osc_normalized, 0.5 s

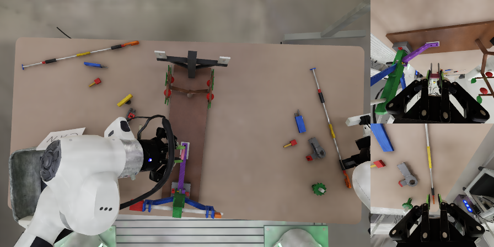R 347 -508 58, -25 -7 -96, 28 -96 0, 29. L 389 25 161, -4 -59 -81, 98 -18 8, 31. Camera 455 -8 852, 2 2 -100, -1 -100 -2

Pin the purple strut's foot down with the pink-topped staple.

[0.000, 0.000, 0.000, 0.000, 0.000, 0.000, 0.33, 0.004, 0.002, -0.273, -0.137, 0.097, 0.078, 1.00]
